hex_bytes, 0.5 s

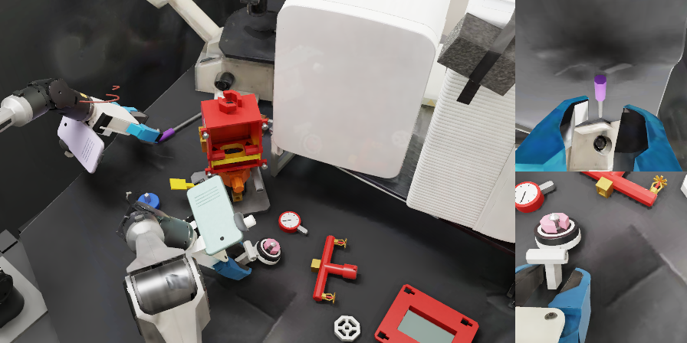R -32 1098 648, 61 77 20, 32 -1 -95, 38. L -249 1062 989, 44 79 42, -68 0 73, 37. Camera 1119, 0 78 63, 100 0 0

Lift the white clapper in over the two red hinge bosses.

7F87FD809800800800B96800800800800800800BA3
